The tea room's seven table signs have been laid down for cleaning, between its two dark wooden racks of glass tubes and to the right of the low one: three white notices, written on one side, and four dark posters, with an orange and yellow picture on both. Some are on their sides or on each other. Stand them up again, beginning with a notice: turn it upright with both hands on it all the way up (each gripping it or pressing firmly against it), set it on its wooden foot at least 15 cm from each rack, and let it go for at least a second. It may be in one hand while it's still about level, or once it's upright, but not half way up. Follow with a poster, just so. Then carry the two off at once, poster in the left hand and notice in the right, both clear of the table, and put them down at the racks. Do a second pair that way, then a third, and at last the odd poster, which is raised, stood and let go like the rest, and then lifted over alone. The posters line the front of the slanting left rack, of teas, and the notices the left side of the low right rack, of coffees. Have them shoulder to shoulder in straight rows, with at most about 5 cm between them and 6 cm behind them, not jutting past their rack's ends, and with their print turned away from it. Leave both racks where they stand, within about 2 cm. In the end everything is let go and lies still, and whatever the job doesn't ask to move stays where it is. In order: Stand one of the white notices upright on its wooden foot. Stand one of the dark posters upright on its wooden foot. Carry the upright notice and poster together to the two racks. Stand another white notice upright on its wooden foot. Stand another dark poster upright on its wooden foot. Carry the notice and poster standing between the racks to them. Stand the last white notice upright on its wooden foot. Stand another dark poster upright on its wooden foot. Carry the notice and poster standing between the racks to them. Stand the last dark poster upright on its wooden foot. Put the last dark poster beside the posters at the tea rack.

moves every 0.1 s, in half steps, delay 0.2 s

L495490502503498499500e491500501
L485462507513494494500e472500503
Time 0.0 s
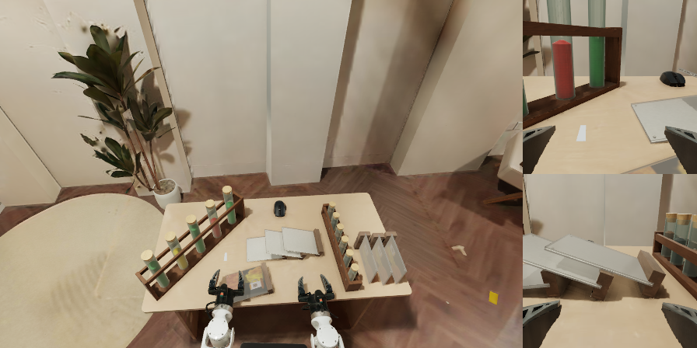C545 R555796381492513599600500508085e562768240 L466795386506515599600498494085e459769245

L473430510523488487500e445498507
L462418506527482477500e423494510
L454426497525478470500e409488513
L449450487515478467500e404482516
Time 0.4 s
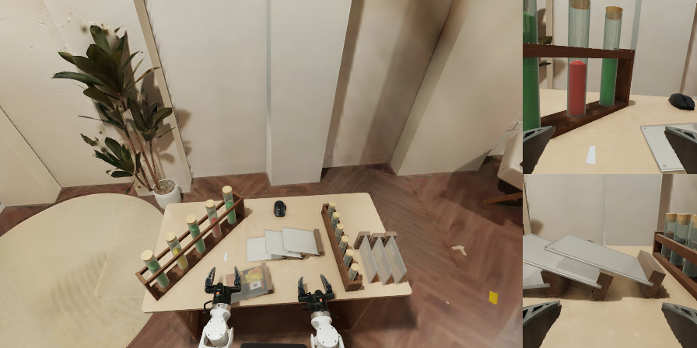C545 R555796381492513599600500508085e562768240 L461786387499504600599490502085e452769245

L450482479505478466500e408476517
L452508473498480468500e418472517
L464522475494484475500e436476514
L478518484494490485500e463484511
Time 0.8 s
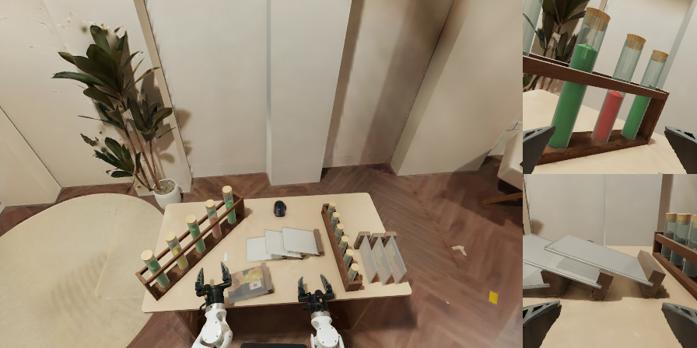C545 R555796381492513599600500508085e562768240 L448779384480498598592465518085e435765248

L496504494500498494500e485494506
hold
hold
hold
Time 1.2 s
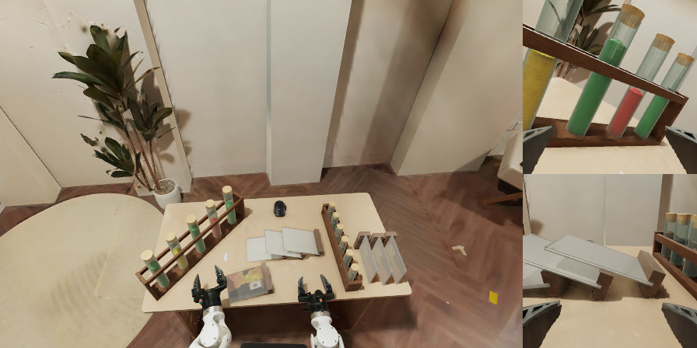C545 R555796381492513599600500508085e562768240 L444782381474503596587456525085e427762250

hold
R502498505e501500503
R507496515498504506500e506504513
R514492532495508513500e514506528
R516490548494510517500e521510543
R518488559493512521500e527510556
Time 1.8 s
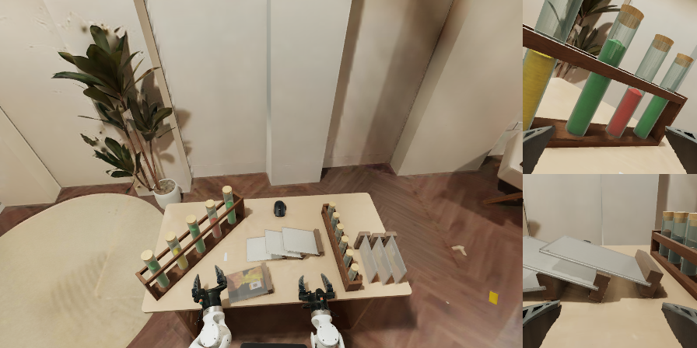C545 R556796383494514599600504505085e563769242 L444782381474503597587456525085e427762250

R518488565488512521500e532508566
R515490568484512522500e536504574
R512490570482510521500e538500581
R507492568479506518500e539494583
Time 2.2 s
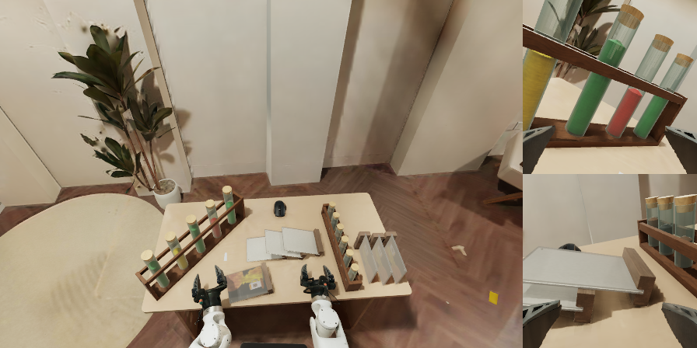C545 R560795394501522598598520495085e568770253 L444782381474503597587456525085e427762250

R505492561476506515500e539488583
R503490554475504512500e538482581
R502488545475500511500e537478576
R504486537477498507500e536474569
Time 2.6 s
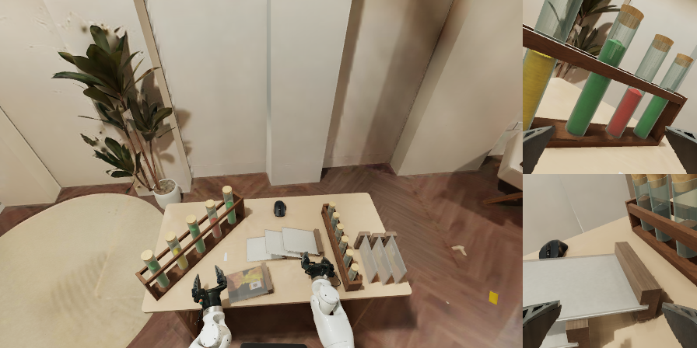C545 R562794406502539592593532484085e576769269 L444782381474503597587456525085e427762250

R507486530478498503500e532472562
R507484523479498499500e528472554
R507484515484496499500e523474544
R505486510488496498500e518480529
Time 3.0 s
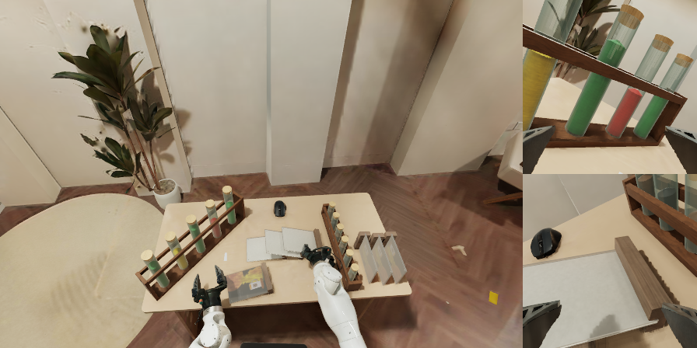C545 R563793413499555583592534479085e583764282 L444782381474503597587456525085e427762250

R506494506492500499500e511488518
R503496503e504494508
hold
hold
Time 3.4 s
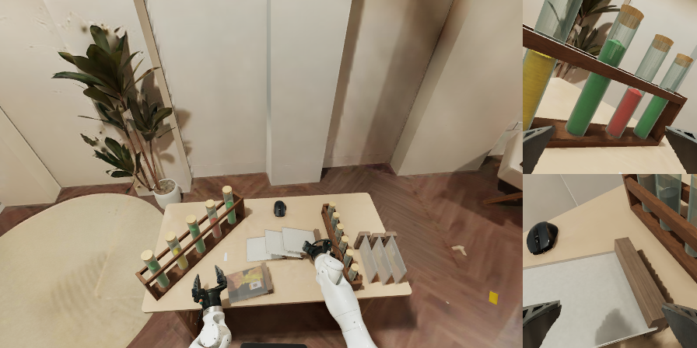C545 R563790415498561579592532478085e586760288 L444782381474503597587456525085e427762250

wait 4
R510522520
R520542541501498498500
R524556555
R520556558
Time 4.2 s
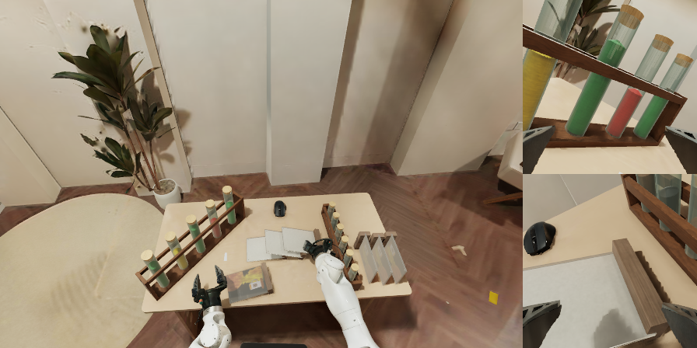C545 R565793417497561579592532478085e585759290 L444782381474503597587456525085e427762250

R509546549
R501534540
R495520526500498500460
R495510513500498500460
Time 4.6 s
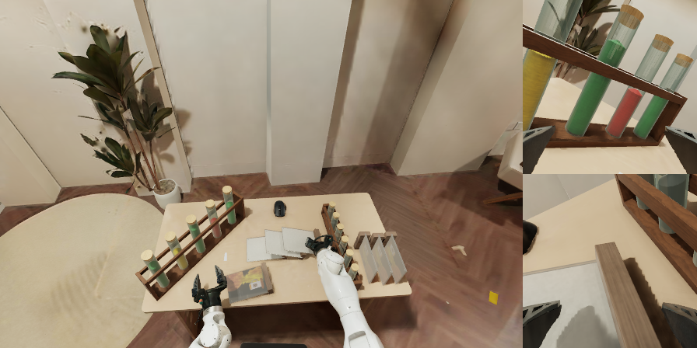C545 R569803428498561579592531478085e583756299 L444782381474503597587456525085e427762250

R496504505500500500460
R493498502500500500460
R491498501502498501460
R491498501502498501473
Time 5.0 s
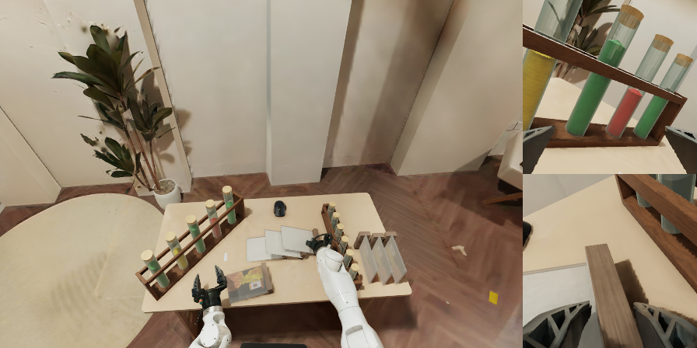C545 R569805430498562579593531478034e582754302 L444782381474503597587456525085e427762250

R494500500499500502478
R498500499500500500478
R498500499500500500478
hold
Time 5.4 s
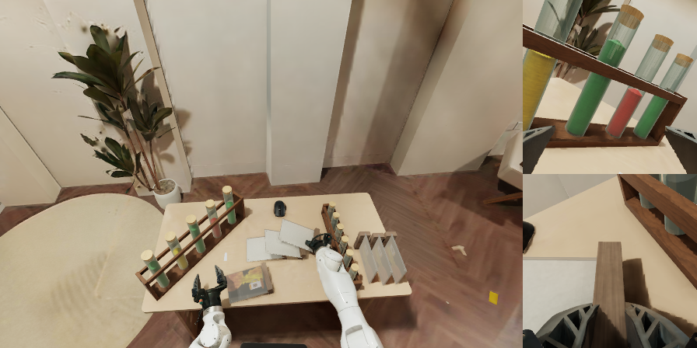C545 R568805430498561579593531479023e581754302 L444782381474503597587456525085e427762250

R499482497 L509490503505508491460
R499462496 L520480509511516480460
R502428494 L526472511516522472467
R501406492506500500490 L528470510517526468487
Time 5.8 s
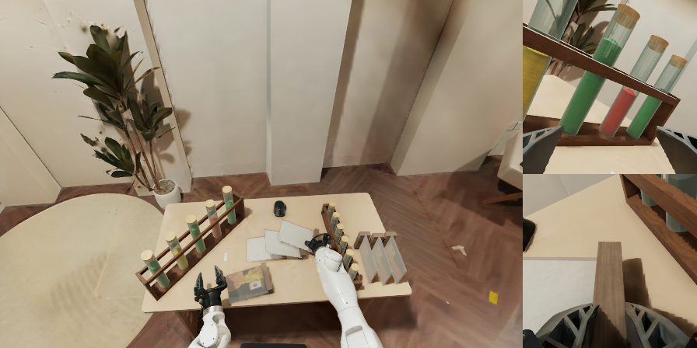C545 R567804429497562578593531479023e582754301 L446781382478501598585451519062e426762250

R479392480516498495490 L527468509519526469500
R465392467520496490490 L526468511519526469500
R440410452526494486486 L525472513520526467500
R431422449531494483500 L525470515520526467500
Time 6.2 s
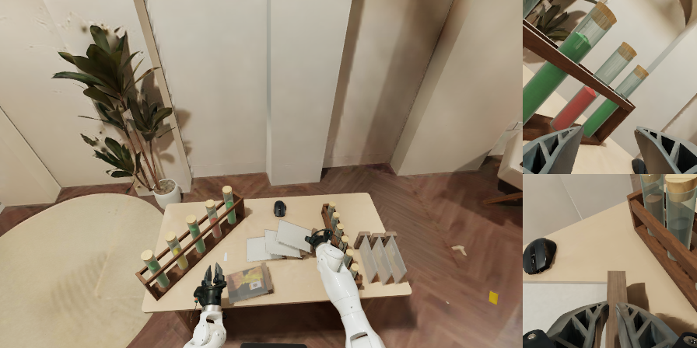C545 R565786426498558582594529481007e585756297 L453774384497491600572431496040e423760250

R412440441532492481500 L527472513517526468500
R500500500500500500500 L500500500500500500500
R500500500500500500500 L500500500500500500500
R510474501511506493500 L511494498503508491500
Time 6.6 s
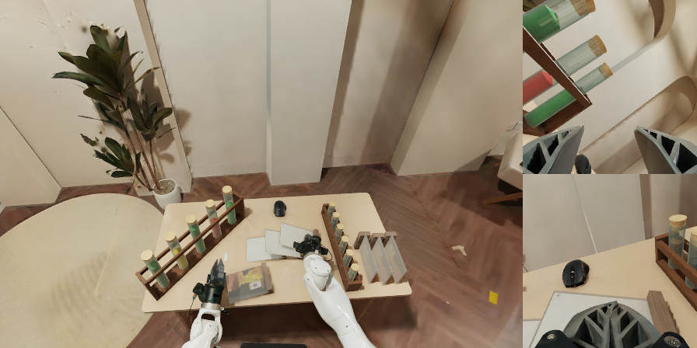C545 R552773417500543590597523490000e585760288 L458769386510479597554419477040e423760252

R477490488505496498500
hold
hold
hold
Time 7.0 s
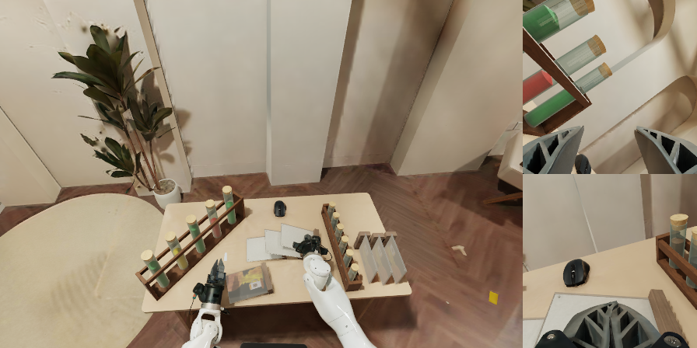C545 R552772417501541591597521489000e585760288 L459768386511478597552419475040e423760252

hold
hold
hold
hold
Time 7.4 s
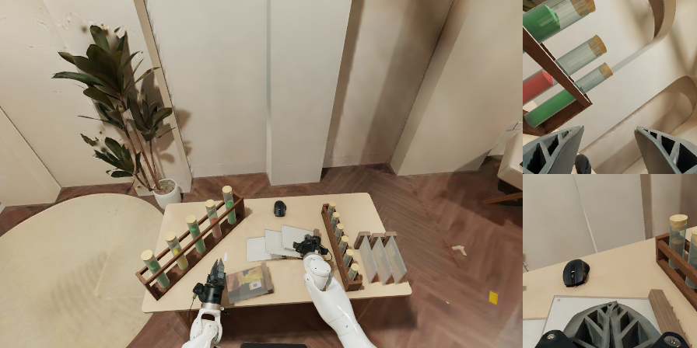C545 R553771417501541591597521489000e586760288 L459768386511478597552418475040e423760252

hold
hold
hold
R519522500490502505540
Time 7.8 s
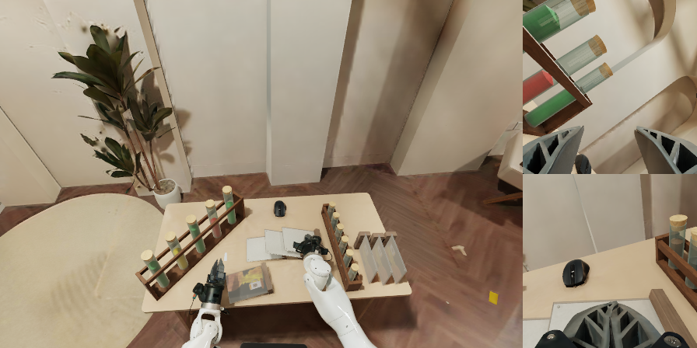C545 R553771417501541591597521489000e586760288 L459768386511478597552418475040e423760252

R536544500480504510540
R551562498472508514540
R551568498470508515540
R539562498472508514540
R528554497475508512527
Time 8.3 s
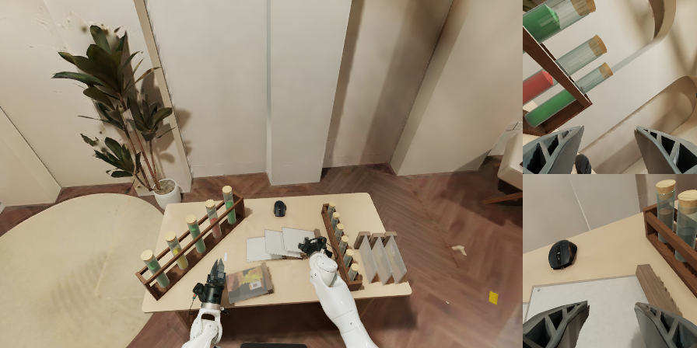C545 R559782416499555584595527483051e586760289 L459768386511478597552418475040e423760252

R513528498487504506511
R508506503
hold
hold
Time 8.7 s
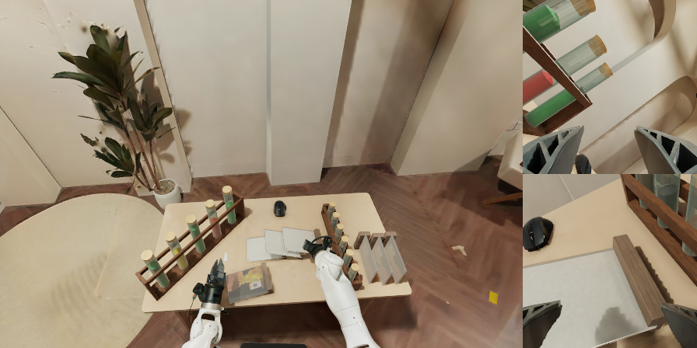C545 R564790415498565576592530476085e585759291 L459768386511478597552418475040e423760252

hold
R512520521
R522542541500496500500
R526558549
R526560553
R512550546
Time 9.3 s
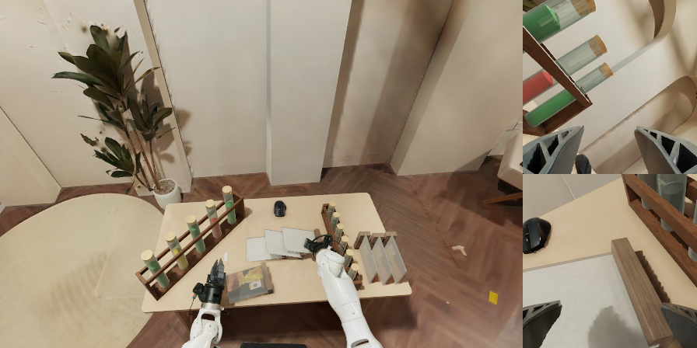C545 R566795421497565576592531478085e585757295 L459768386511478597552418475040e423760252

R502538537
R497522522498498499460
R496512511498498499460
R499504504500500500460
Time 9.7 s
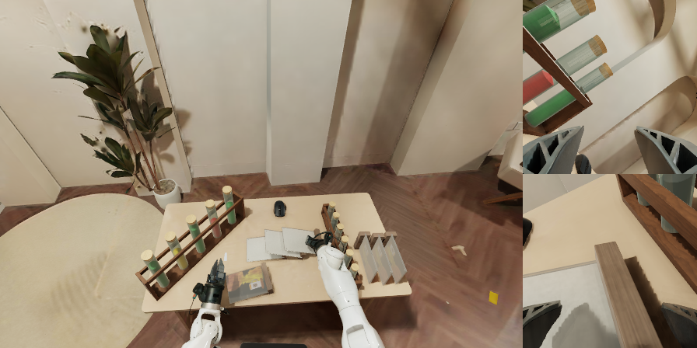C545 R569804430497565576593530478078e582753302 L459768386511478597552418475040e423760252

R495500502500500500460
R494500500500500500460
R494502500500498500473
R495504496498498499476
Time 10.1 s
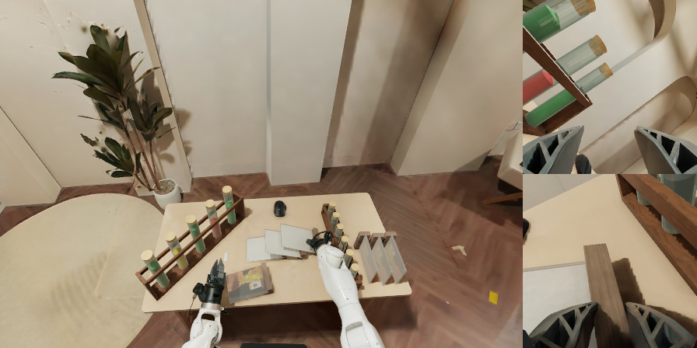C545 R569804431497565576593530478027e581752304 L459768386511478597552418475040e423760252

R497506497498500499477
R497506497498500499477
R497506497
R497506497
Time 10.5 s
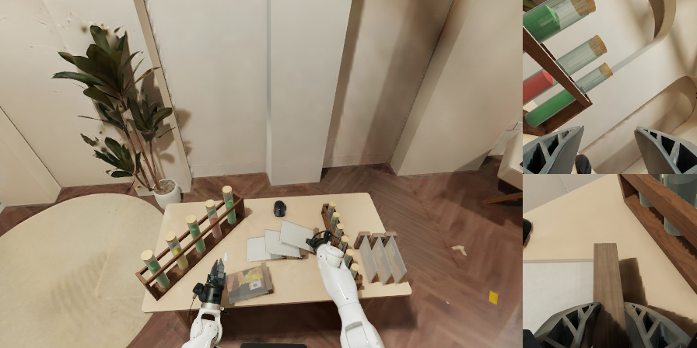C545 R569804431497565576593530478024e581752304 L459768386511478597552418475040e423760252

R499506497
R499504497
R499504497
R499504497
R495482496
R494460494
R487422494504500499490
R486388497511500499490
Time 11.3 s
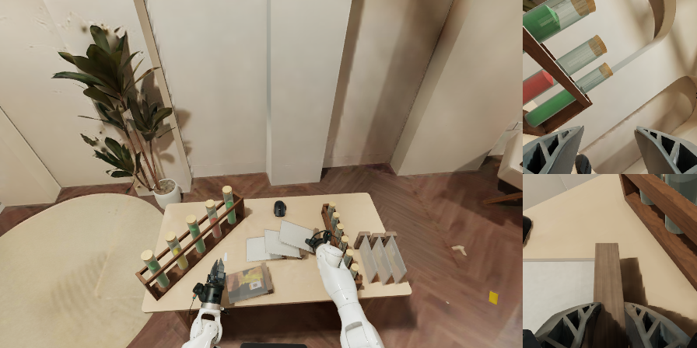C545 R568803430497567574593529478023e581753304 L459768386511478597552418475040e423760252

R460370486523498495490
R446376471529496489490
R423396455535492484490 L510492508506508489500
R414404449541492480490 L520486515511516480500
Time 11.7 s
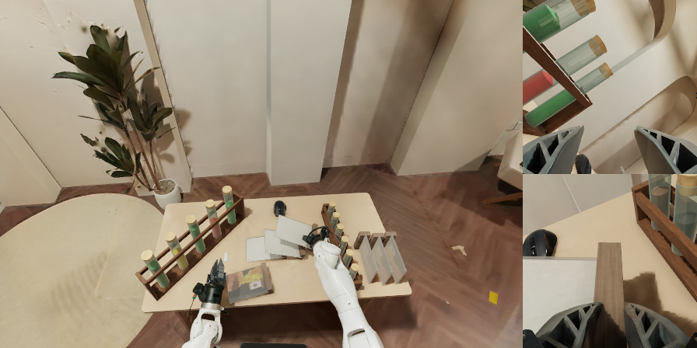C545 R562786425499562579595526481023e583755299 L459768386511478597552418475040e423760253

R402418441541492480490 L524480523513524473500
R402418441541492480490 L526478528515528467500
R404418440538490481490 L526474530518526466500
R402418439538490481490 L530476529518526466500
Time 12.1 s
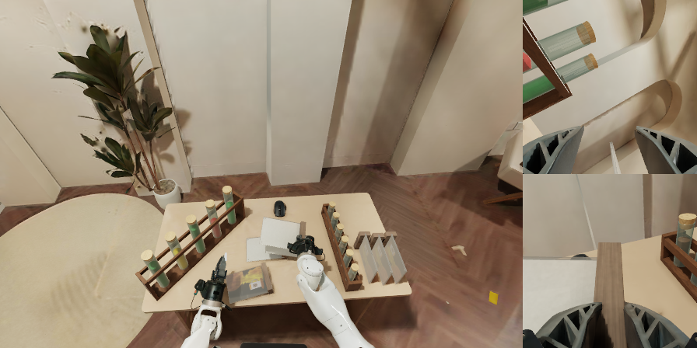C545 R545770415503539592598515490023e583761290 L464765389520468593534413463040e426763257

R414426448535492484490 L529480527517524470500
R423438455530492487490 L524484523513520475500
R460458476519496494490 L513492513506510487500
R485476493508498501490 L504498506
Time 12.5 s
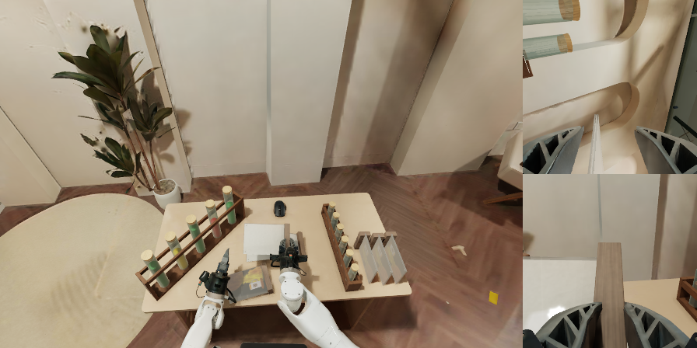C545 R527757403502516599600501498023e581763286 L469761394527452583505414449040e432766267

R504482501
R503482503
R503482503
R503482503
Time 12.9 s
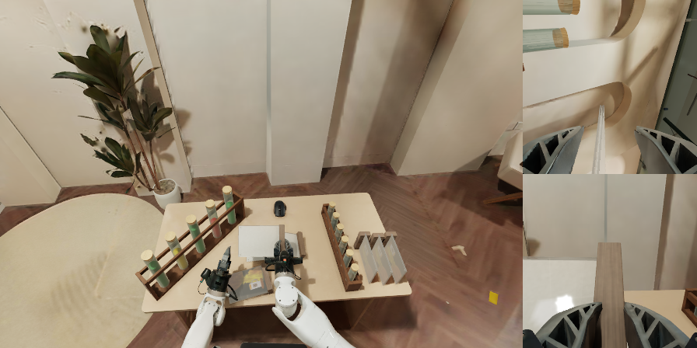C545 R523755401500513599600499500023e581764286 L470760395527450582501415447040e433766270

R504484501
R504488501
R504494501
R504498501
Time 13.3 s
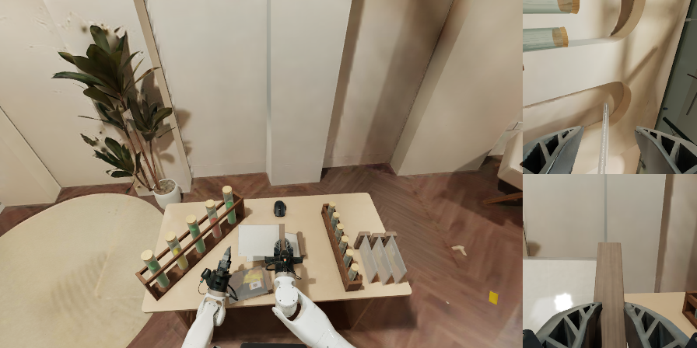C545 R523754401500511599600500500023e581763286 L470760395528449582501415447040e433766270

R502498501
hold
hold
hold
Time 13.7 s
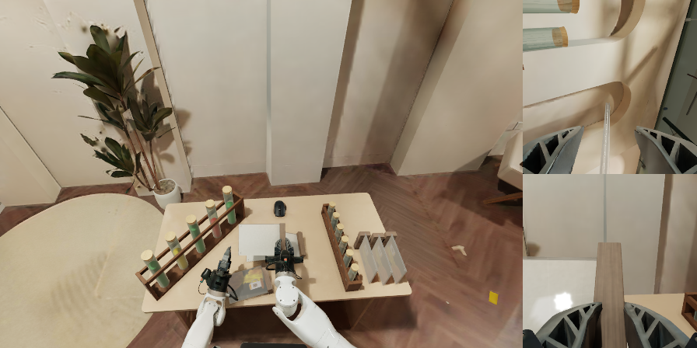C545 R524753401500511599600500499023e581763286 L470760395528449582501415447040e434767270

hold
L525496513
L550492526
L565486526
L562486523
L537490515499502497461
L511494510499502497461
